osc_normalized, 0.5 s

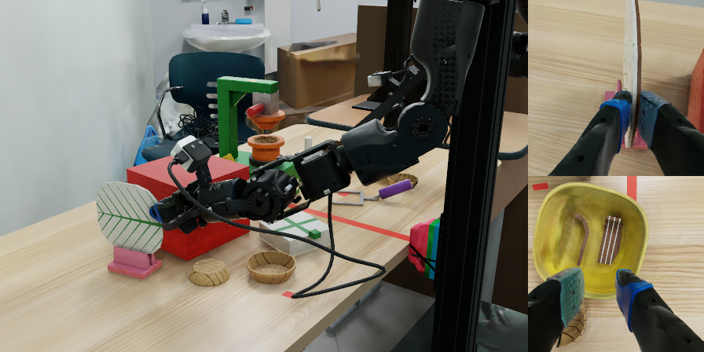R 282 -299 96, 41 -1 -91, -3 -100 -1, 18. L 361 341 109, 93 20 -29, 21 -98 0, 4. Camera -266 912 470, 56 -75 -34, -80 -60 -1

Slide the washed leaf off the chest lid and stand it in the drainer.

[0.000, 0.000, 0.000, 0.000, 0.000, 0.000, 0.62, -0.001, -0.001, -0.078, 0.000, 0.000, 0.000, 0.09]
